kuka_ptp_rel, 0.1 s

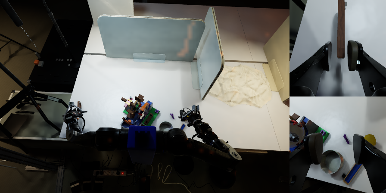R joints -39 69 8 116 82 -7 -9, 265 -265 241, 75 29 -59, 10 -94 -34, 48. L joints -19 -47 17 34 -51 -20 20, 311 492 82, 60 15 -79, 25 -97 0, 26. Camera -200 -13 1278, 48 1 -88, 4 -100 1

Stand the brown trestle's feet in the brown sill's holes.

R: GRIP(47.6)
L: PTP_REL {A1 -0.39, A2 0.27, A3 0.08, A4 -0.58, A5 -0.03, A6 0.23, A7 -0.05}
L: GRIP(0.0)
